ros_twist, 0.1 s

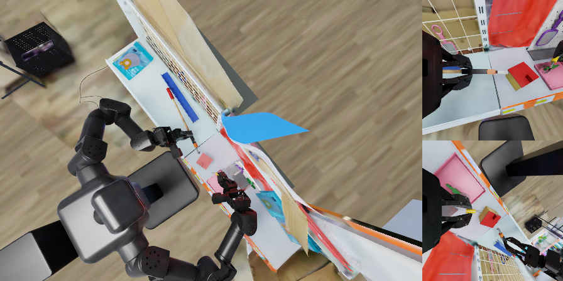R 414 -146 96, -7 62 -79, 58 66 47, 14. L 399 154 88, 49 -14 -86, -86 10 -50, 16. Camera 418 -52 1194, 6 10 -99, 84 -55 0

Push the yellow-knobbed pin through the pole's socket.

right_twist: {linear: {x: 0.005, y: 0.034, z: 0.012}, angular: {x: -0.01, y: -0.26, z: 0.28}}
right_gripper: {position: 0.000}
left_twist: {linear: {x: 0.000, y: 0.000, z: 0.000}, angular: {x: 0.00, y: 0.00, z: 0.00}}
left_gripper: {position: 0.000}
